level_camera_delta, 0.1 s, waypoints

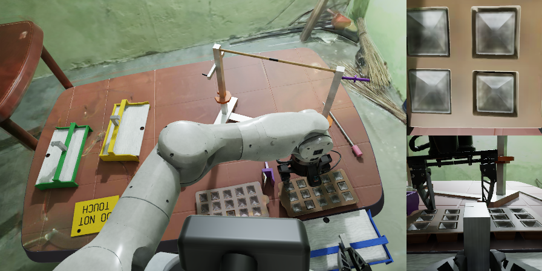R 248 812 163, -15 4 99, 99 0 15, 14. L 188 833 384, 5 100 1, -99 6 -14, 82. Camera 851, -12 82 56, 99 14 0

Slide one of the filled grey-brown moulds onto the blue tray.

R500500502501499499486 L505500480500500499501
